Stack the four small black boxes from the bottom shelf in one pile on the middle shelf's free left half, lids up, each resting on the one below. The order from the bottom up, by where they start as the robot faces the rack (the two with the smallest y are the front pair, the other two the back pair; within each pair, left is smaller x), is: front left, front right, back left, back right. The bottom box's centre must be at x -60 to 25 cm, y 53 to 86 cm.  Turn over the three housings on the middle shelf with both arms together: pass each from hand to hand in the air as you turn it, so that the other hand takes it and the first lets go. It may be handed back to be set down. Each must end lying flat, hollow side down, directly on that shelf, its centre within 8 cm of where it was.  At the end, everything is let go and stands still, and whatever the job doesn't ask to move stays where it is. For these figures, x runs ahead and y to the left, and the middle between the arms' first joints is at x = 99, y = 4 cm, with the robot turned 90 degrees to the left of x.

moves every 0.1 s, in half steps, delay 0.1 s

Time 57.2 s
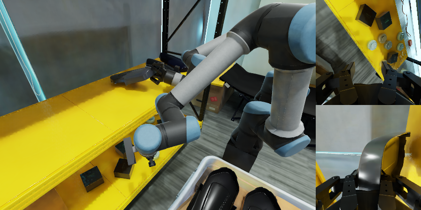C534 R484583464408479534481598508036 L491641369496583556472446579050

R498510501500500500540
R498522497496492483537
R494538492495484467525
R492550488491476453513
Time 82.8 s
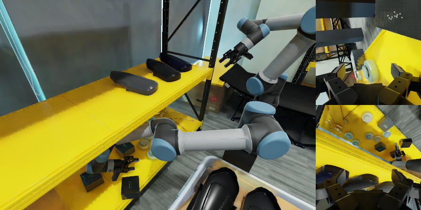C534 R605593509429571496506500400085 L461733416580542543453588500084

L389510399531460561500
L404506381522460558500
L437496366507462553500
L454488362497462553500
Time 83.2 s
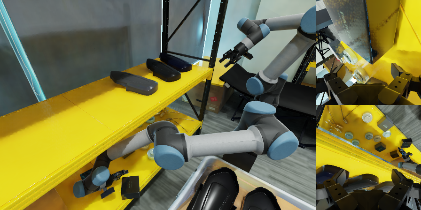C534 R605593509429571496506500400085 L444737396547557567425566496084

L482476368481468551500
L490472377472474552500
L503470392462478554500
L508476401457480555500
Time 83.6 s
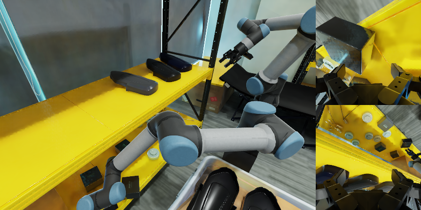C534 R605593509429571496506500400085 L443735376518575564412541477084

L512484417453482555500
L513492426453484555500
L516502444451484557500
L515508454451484557500
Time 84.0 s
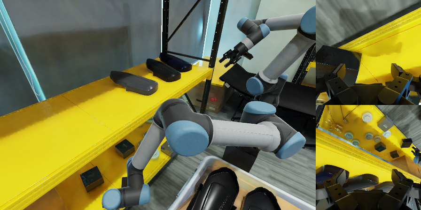C534 R605593509429571496506500400085 L447734361483590540408500460084

L519514471447484557500
L523518477447484557500
L534518489447484557500
L539518493447484557500
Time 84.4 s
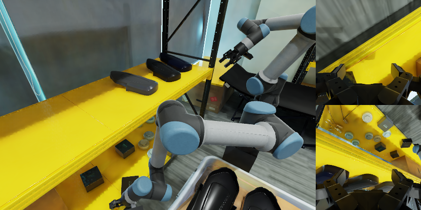C534 R605593509429571496506500400085 L450736355448585506421454459084

L549516506447484554500
L555514511449484553500
L569510524452486551500
L574508532454488550500
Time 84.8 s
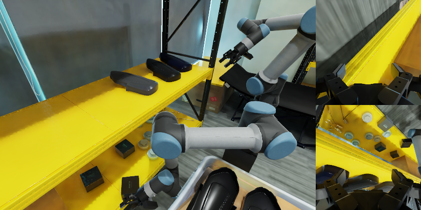C534 R605593509429571496506500400085 L459739355423559475447419473084

L583506553459490547500
L586506568461490545500
L569508593471492546500
L549512606479496548500
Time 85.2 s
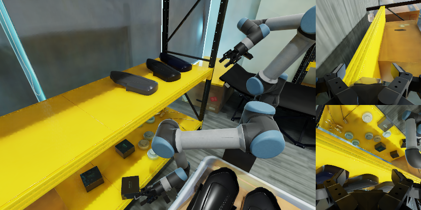C534 R605593509429571496506500400085 L474740364413525458475403494084

L517514597492500539500
L503514577497500531500
L493508540501500516500
L499504520500500507500
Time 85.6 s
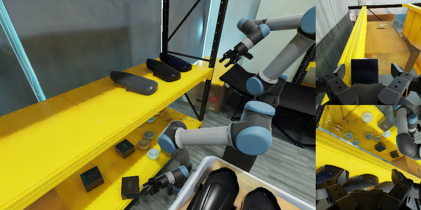C534 R605593509429571496506500400085 L478742380410500456500400500084

hold
hold
L498500504
L498500504
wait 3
L485500488
L473500477
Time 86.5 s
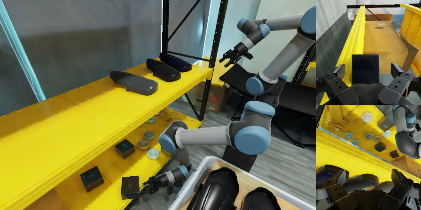C534 R605593509429571496506500400085 L477742380410500456500400500084

L462498465
L459498465
L461496466
L463496469
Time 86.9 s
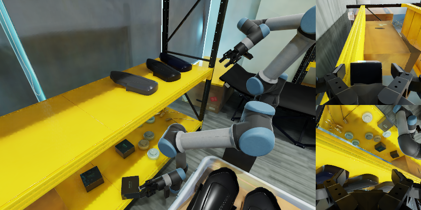C534 R605593509429571496506500400085 L471743374410500456500400500084

L475494481501500502460
L485496488501500502460
L493496497500500500460
L494496499500500500460
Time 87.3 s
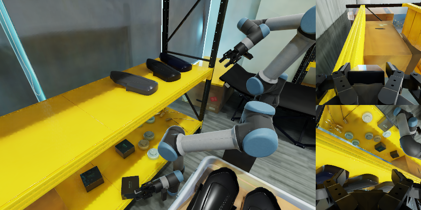C534 R605593509429571496506500400085 L468743372410500456500400500057

L496496498500500500460
L496496498501500502460
L497496499500500500460
hold
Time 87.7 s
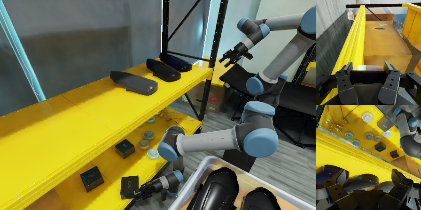C534 R605593509429571496506500400085 L468742372410500456500400500057

hold
hold
hold
L498470497
L493440493
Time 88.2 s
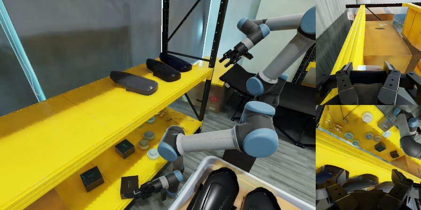C534 R605593509429571496506500400085 L468742372410500456499400500057

L473408477499506503490
L452400465496510505490
L440384446494514506490
L438374440492514506490
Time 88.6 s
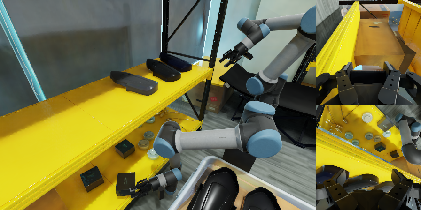C534 R605593509429571496506500400085 L461724366408498461502400502057

L446366433493512504490
L450364435492508503490
L463362433493502497490
L470358433494496494490
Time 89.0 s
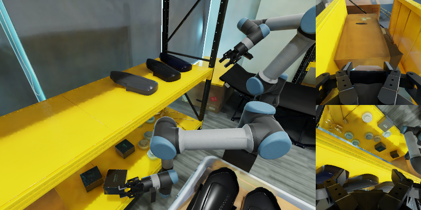C534 R605593509429571496506500400085 L451699355406494467504400506057

L487360430498488489490
L494360427498484489490
L512362420500480486490
L519364417500480486490
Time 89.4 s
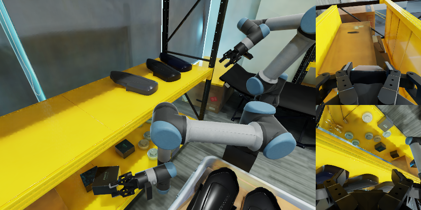C534 R605593509429571496506500400085 L450674342409500459496400508057

L534370415503480483490
L542372415503480483490
L553376414504486485490
L556376415506492487490
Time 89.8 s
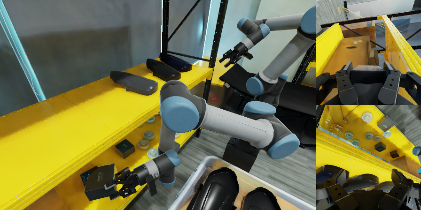C534 R605593509429571496506500400085 L456651327415510449485401505057

L555374425510506493490
L549366433515514497490
L529356464520532508490
L510348486523542513490
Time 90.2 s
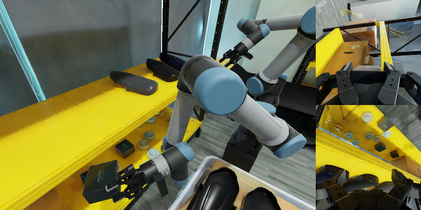C534 R605593509429571496506500400085 L465627315411516457483401498057

L477356530522558514490
L455366554518564509490
L426396588507568503490
L415418603499566498490
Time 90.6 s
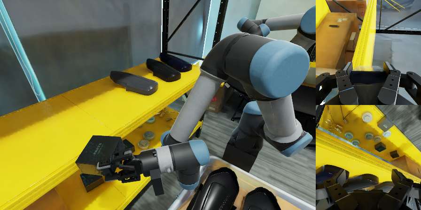C534 R605593509429571496506500400085 L458602323401513495488401492057

L406444615488564496490
L404452619485564496490
L402464623479564497490
L401474626474564498490
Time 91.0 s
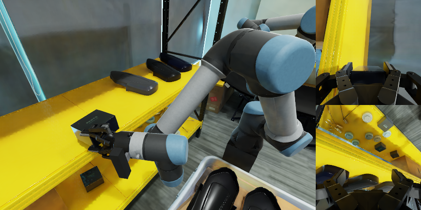C534 R605593509429571496506500400085 L443594342406516529485401504057

L405484621471560500490
L412488617469558501490
L433494590476546504490
L448500570481536503490
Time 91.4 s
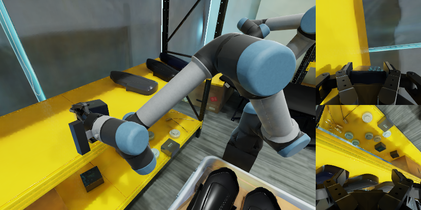C534 R605593509429571496506500400085 L425588365424525560492405529058

L474506534491518501490
L488508518496508501490
L498510504
L498510504
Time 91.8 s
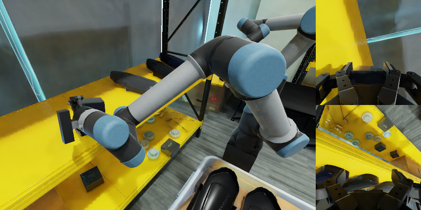C534 R605593509429571496506500400085 L422588369428526565496406533058

L497512502
L498512501
L498508501
L499504503
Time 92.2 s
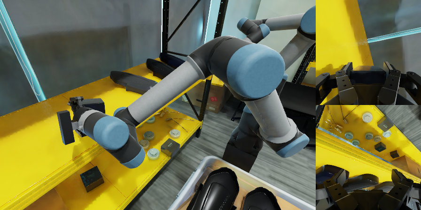C534 R605593509429571496506500400085 L422589369429526565496406533058

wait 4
L500520500
L500540500
L500552500501500497527
L497548499499498496527
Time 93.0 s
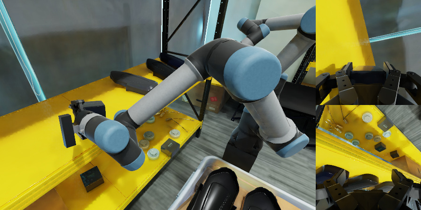C534 R605593509429571496506500400085 L422595369429526565495406533058

L496534501497498485527
L492522503494496477520
L493512504493496471507
L492508506494494473500
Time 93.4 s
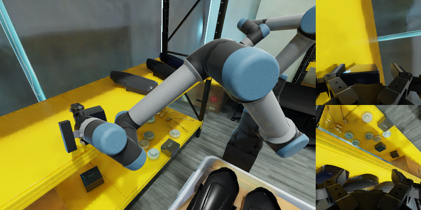C534 R605593509429571496506500400085 L420600369431537563483408535084

L491506504493496471500
L491504504493496471500
L494498502492496474500
L497496499494496477500
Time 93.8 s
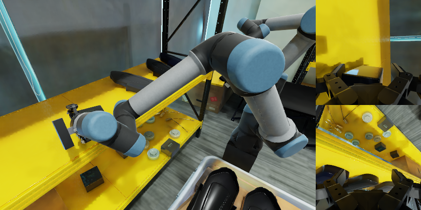C534 R605593509429571496506500400085 L419604370438552559465414538084

L523488477497498488500
L545480456
L555476446
L547478452
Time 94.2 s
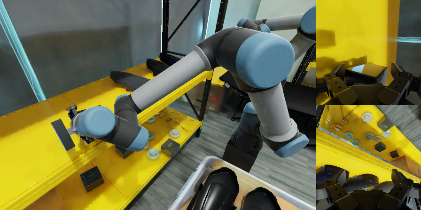C534 R605593509429571496506500400085 L425603364441556558459417539084

L527484472
L513488487
L503490498
L503490498
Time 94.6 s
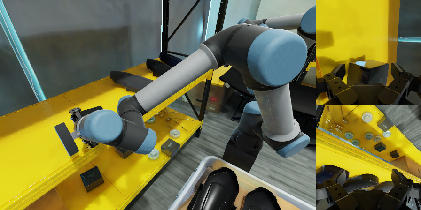C534 R605593509429571496506500400085 L428603361441556558460417539084

L503490498
L501492497
L501494497
hold
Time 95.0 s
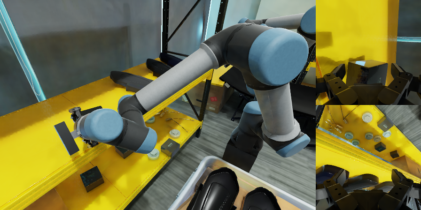C534 R605593509429571496506500400085 L428602361441556558460417539084

hold
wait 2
L518488483500486507500
L534476468500474514500
L557484445502454525500
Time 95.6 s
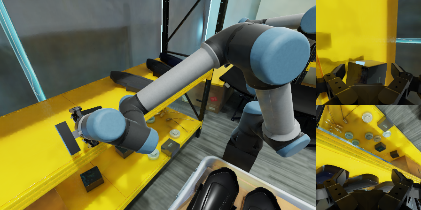C534 R605593509429571496506500400085 L431600358434553554461415536084

L565500435503444529500
L564540441508440533500
L553564453509442532500
L539594472512448533500
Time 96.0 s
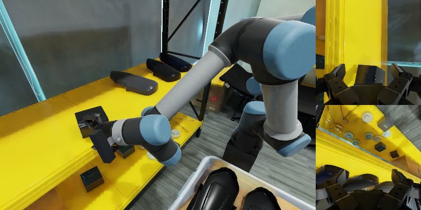C534 R605593509429571496506500400085 L441602349413539531467408522084

L532606483514452532500
L526616495514458532500
L523620502514462532500
L519624514509466532500
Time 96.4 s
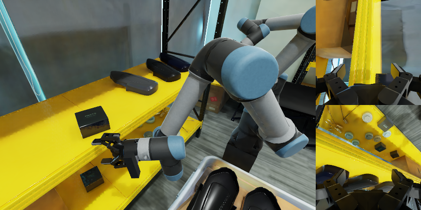C534 R605593509429571496506500400085 L447621345401515503486401506084

L516626523507472532500
L513630534503478529500
L512634540503484529500
L518640545499488527500
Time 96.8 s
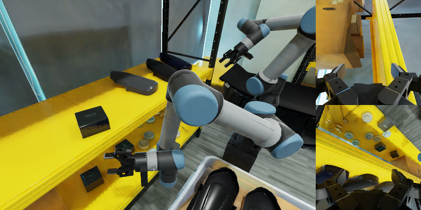C534 R605593509429571496506500400085 L449640349401497489503400502084

L523642549499492527500
L536648553495496525500
L542652556494500523500
L558652558492504517500
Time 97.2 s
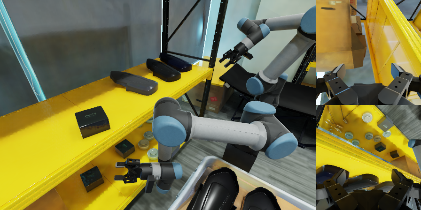C534 R605593509429571496506500400085 L454664357404479484521402504084

L568650558494504513500
L579640568496502505500
L583632574
L589618590501494490500
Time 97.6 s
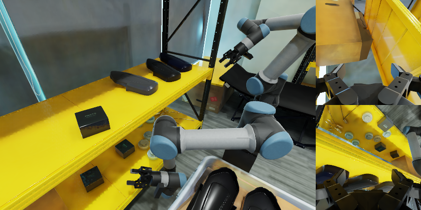C534 R605593509429571496506500400085 L467692370405471486528404508084

L590610596503492483500
L594600608503488476500
L595594610505488475500
L600586614504488473500
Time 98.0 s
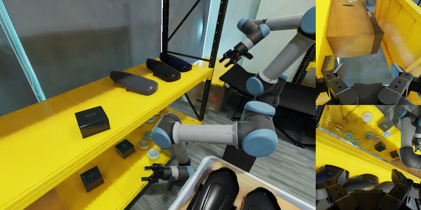C534 R605593509429571496506500400085 L483709389404482480517402507084

L600580611502488474500
L605572610499488477500
L605568610497486478500
L611560609496488483500
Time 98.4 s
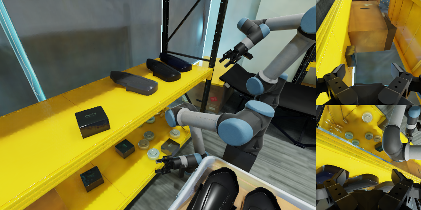C534 R605593509429571496506500400085 L498721407404495473503400506084

L613556608495488489500
L614550606496488493500
L614546606494486494500
L615542608496488498500
